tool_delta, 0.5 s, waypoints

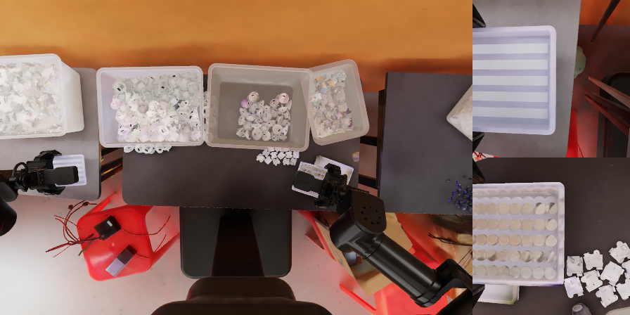R 291 914 -146, 1 100 0, 31 0 95, 97. L -550 908 -103, -1 100 0, 6 1 -100, 96. Camera 950, 1 100 -7, 100 -1 0

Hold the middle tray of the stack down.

R614439502501501491494 L604535489499501501494
